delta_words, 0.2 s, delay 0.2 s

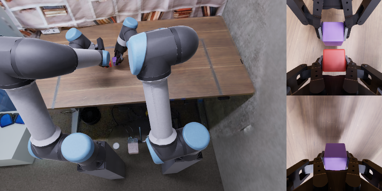R -198 870 738, -41 90 -11, 26 0 -97, 39. L -259 871 720, 41 91 10, 25 -1 -97, 39. Camera 946, -2 88 48, 100 2 0

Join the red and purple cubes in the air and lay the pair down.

R left 3 up 1 near 3 tipaway 0 close 39 L right 4 away 1 tipaway 0 close 39
